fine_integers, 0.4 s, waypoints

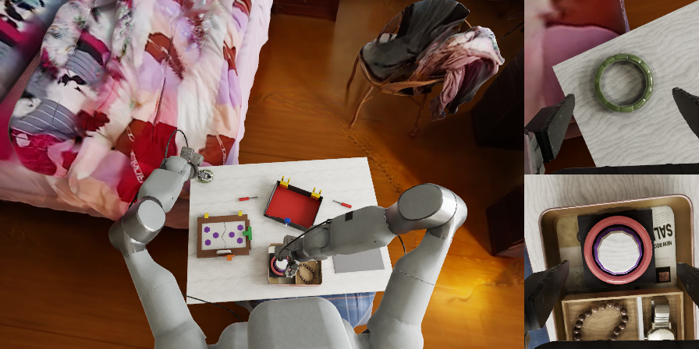R 313 -44 112, 5 26 -97, 98 -17 1, 90. L 707 274 81, 35 -14 -93, -36 -93 1, 81. Camera 49 49 1391, 44 -2 -90, -6 -100 -1
31269,-4370,11184,-22686,-19047,-3113,9046,70662,27376,8107,29604,-5443,5792,8114

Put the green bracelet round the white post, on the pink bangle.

31062,-4391,11273,-22666,-19047,-3035,9012,70464,27315,8111,29603,-5462,5793,8165
